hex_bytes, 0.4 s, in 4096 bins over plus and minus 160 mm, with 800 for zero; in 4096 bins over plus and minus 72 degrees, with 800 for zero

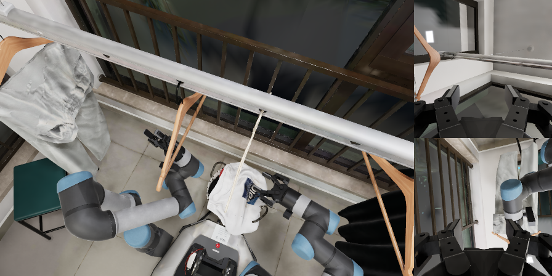R 216 1031 292, -77 24 59, -63 -9 -77, 60. L -202 887 435, -55 -80 23, 74 -60 -31, 60. Camera 1942, 0 91 42, 100 0 0

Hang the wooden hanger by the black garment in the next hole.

45C90378E7385E3A624B480080B7F38008008004B1
